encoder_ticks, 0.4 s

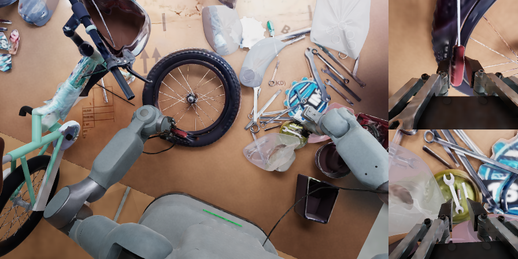R joints 6 63 -85 60 40 -32 -38, 491 -179 87, -4 7 -100, 98 -20 -5, 24. L joints 77 -46 -20 -97 -149 -14 -70, 274 306 102, 0 -23 -97, 99 10 -2, 22. Camera 265 207 1304, 4 2 -100, 38 -92 0
2111,2769,1077,2726,2500,1680,1611,24,2919,1527,1823,944,357,1888,1253,22

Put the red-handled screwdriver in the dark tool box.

2170,2647,1126,3021,2534,1606,1691,50,2832,1465,1871,886,343,1866,1174,0
